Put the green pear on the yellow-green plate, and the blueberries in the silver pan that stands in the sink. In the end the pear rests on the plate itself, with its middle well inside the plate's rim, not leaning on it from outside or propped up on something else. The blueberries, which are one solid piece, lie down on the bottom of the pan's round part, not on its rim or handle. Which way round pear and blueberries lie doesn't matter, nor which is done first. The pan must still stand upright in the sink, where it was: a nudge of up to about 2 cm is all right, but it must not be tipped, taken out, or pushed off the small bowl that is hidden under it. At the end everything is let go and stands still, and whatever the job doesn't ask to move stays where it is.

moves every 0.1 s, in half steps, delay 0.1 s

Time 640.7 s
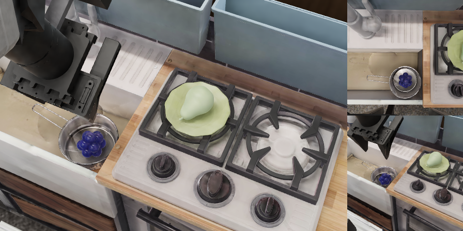C557 R464629337517594530590497457074

hold
hold
hold
hold
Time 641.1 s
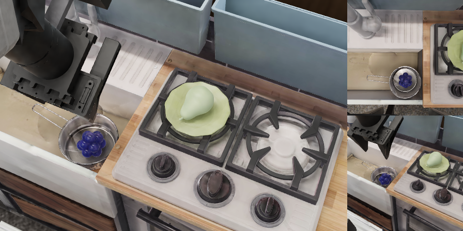C557 R464629337517594530590497457074

done
